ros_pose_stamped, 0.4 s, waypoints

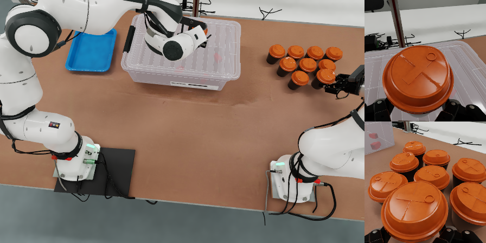R 483 -725 91, 55 58 -60, 72 -69 -1, 73. L 550 -9 263, 77 -23 -59, -28 -96 1, 72. Camera -202 -2 1038, 37 2 -93, 9 -100 1
right_pose: {position: {x: 0.4834, y: -0.7254, z: 0.0914}, orientation: {x: -0.823, y: -0.350, z: -0.410, w: 0.179}}
right_gripper: {position: 0.0726}
left_pose: {position: {x: 0.5499, y: -0.0088, z: 0.2627}, orientation: {x: 0.884, y: -0.124, z: 0.445, w: 0.069}}
left_gripper: {position: 0.0720}

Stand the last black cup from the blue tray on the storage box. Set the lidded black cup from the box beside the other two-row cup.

right_pose: {position: {x: 0.4966, y: -0.7238, z: 0.0510}, orientation: {x: -0.816, y: -0.349, z: -0.424, w: 0.179}}
right_gripper: {position: 0.0333}
left_pose: {position: {x: 0.5559, y: -0.0344, z: 0.2256}, orientation: {x: 0.876, y: -0.143, z: 0.455, w: 0.076}}
left_gripper: {position: 0.0329}
